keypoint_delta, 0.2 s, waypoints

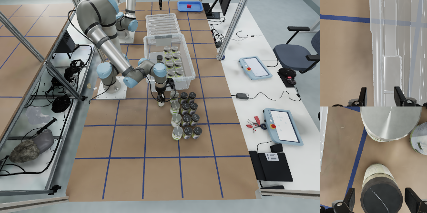R -8 901 592, 0 100 0, 29 0 -96, 74. L -10 900 1934, 0 100 -1, 10 -1 -99, 44. Camera 997, -1 87 50, 100 2 0

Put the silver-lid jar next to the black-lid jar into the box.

R540453508479500499519501503 L500500500500500495500500504
